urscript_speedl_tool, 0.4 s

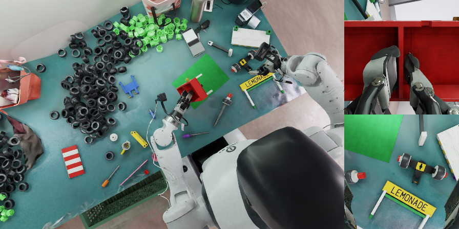R 379 1006 289, -55 76 34, 52 0 85, 120. L 85 1040 147, 53 7 84, 19 -98 -4, 5. Camera 1265, 0 100 4, 100 0 0

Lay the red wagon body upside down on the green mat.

speedl(in_tool([0.000, 0.000, 0.000, 0.00, 0.00, 0.00]), a=5) # right
rq_move(0) # right
speedl(in_tool([-0.002, -0.028, -0.023, -0.12, -0.01, -0.07]), a=5) # left
rq_move(255) # left
